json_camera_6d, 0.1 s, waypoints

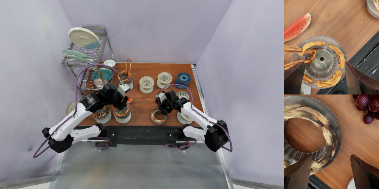R 182 126 937, -33 20 92, 69 -62 38, 57. L -130 47 780, 49 -6 87, 70 62 -35, 57. Camera 961, 1 -50 -86
{"right": {"position": [0.182, 0.126, 0.937], "rotation": [-0.651, -0.756, -0.066, 0.685, -0.623, 0.377], "gripper": 0.057}, "left": {"position": [-0.130, 0.047, 0.780], "rotation": [0.521, -0.779, -0.349, 0.698, 0.624, -0.351], "gripper": 0.057}}

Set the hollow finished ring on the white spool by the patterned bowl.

{"right": {"position": [0.179, 0.133, 0.958], "rotation": [-0.644, -0.761, -0.074, 0.691, -0.621, 0.371], "gripper": 0.058}, "left": {"position": [-0.130, 0.047, 0.780], "rotation": [0.517, -0.782, -0.350, 0.700, 0.621, -0.354], "gripper": 0.058}}
